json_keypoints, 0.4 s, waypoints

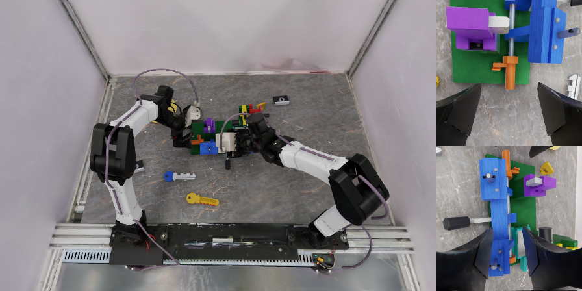R 313 -13 118, 34 74 -58, 86 -1 51, 46. L 366 143 77, 2 -69 -73, -100 -6 4, 85. Camera -160 0 962, 48 4 -88, 2 -100 -3
{"right": {"points": [272.1, -101.4, 187.5, 285.0, -12.6, 101.3, 341.8, -13.0, 134.6]}, "left": {"points": [364.5, 225.7, 164.0, 314.3, 140.2, 78.6, 418.7, 146.8, 74.7]}}

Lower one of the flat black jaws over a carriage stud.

{"right": {"points": [292.2, -210.6, 255.5, 318.4, -106.2, 193.1, 376.8, -131.9, 209.4]}, "left": {"points": [342.9, 275.1, 178.7, 307.1, 186.9, 88.5, 399.3, 234.7, 67.4]}}
